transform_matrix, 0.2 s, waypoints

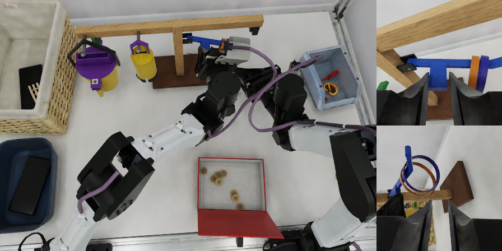R 457 -167 111, 92 27 -28, -19 -32 -93, 19. L 496 -76 180, 100 3 1, 3 -94 -33, 25. Camera 68 -4 811, 33 -1 -94, -7 -100 -1
right matrix: 0.342 -0.193 0.920 0.457 -0.908 -0.319 0.271 -0.167 0.241 -0.928 -0.284 0.111; gripper: 0.019
left matrix: -0.001 0.030 1.000 0.496 -0.326 -0.945 0.029 -0.076 0.945 -0.326 0.011 0.180; gripper: 0.025

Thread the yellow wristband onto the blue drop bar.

right matrix: 0.355 -0.186 0.916 0.422 -0.867 -0.433 0.248 -0.203 0.351 -0.882 -0.315 0.113; gripper: 0.020
left matrix: -0.001 0.031 1.000 0.496 -0.327 -0.945 0.029 -0.076 0.945 -0.327 0.011 0.180; gripper: 0.000
